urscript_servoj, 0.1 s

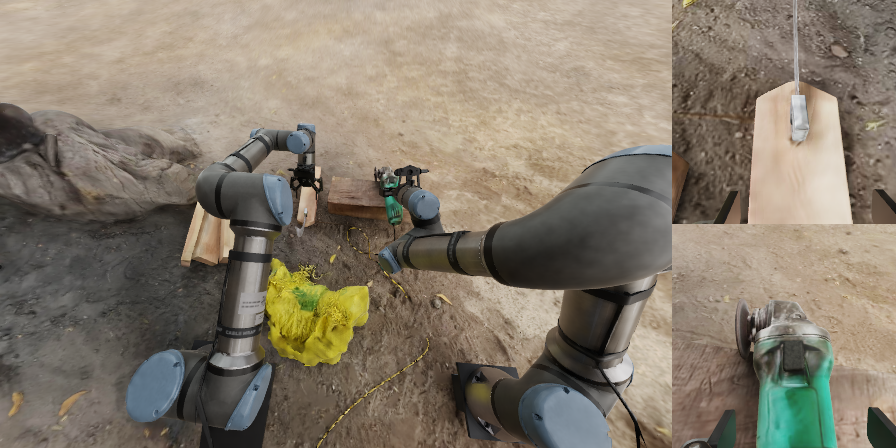R joints -51 -126 -117 16 66 23, 672 -162 198, 74 7 -67, 11 -99 1, 88. L joints -93 -157 -43 -101 91 174, 694 224 68, -53 4 -85, -2 100 6, 88. Camera 86 24 900, 50 5 -87, 7 -100 -2
servoj([-0.8895, -2.2048, -2.0461, 0.2850, 1.1496, 0.3939]) # right
rq_move(0) # right
servoj([-1.6196, -2.7401, -0.7568, -1.7686, 1.5804, 3.0426]) # left
rq_move(0) # left

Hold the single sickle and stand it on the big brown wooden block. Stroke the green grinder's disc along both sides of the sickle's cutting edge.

servoj([-0.8970, -2.2985, -2.0038, 0.3323, 1.1435, 0.3828]) # right
servoj([-1.6185, -2.7574, -0.8124, -1.6859, 1.5790, 3.0547]) # left
